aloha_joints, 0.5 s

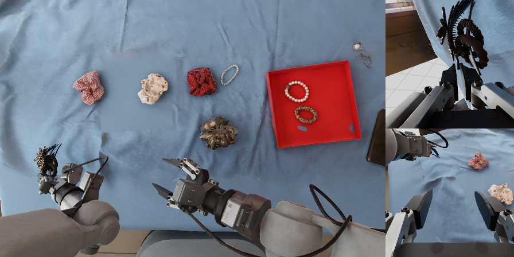R joints 12 43 -80 114 68 -9 4, 392 95 247, 28 78 -56, 94 -34 -1, 60. L joints -22 -58 124 -100 -129 13 -81, 362 462 96, 24 79 -56, -29 -49 -82, 6. Camera 459 -1 855, 5 4 -100, 1 -100 -4
[-0.388, -1.013, 2.169, -1.748, -2.256, 0.233, -1.410, 0.06, 0.210, 0.756, -1.403, 1.993, 1.184, -0.157, 0.074, 0.60]

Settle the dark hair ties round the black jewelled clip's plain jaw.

[-0.560, -0.663, 2.205, -1.870, -2.095, -0.015, -0.981, 0.00, 0.210, 0.756, -1.403, 1.993, 1.184, -0.157, 0.074, 0.60]
